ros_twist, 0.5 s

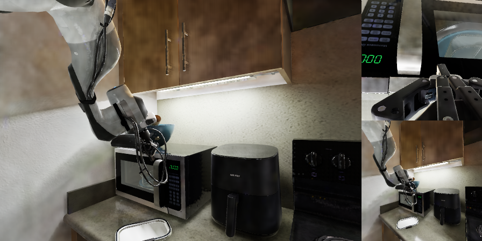R 690 123 261, 55 -8 -83, 16 99 1, 0. Camera 6 -293 425, 93 37 0, 37 -93 -2

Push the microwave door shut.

twist: {linear: {x: 0.000, y: 0.000, z: 0.000}, angular: {x: 0.00, y: 0.00, z: 0.00}}
gripper: {position: 0.000}
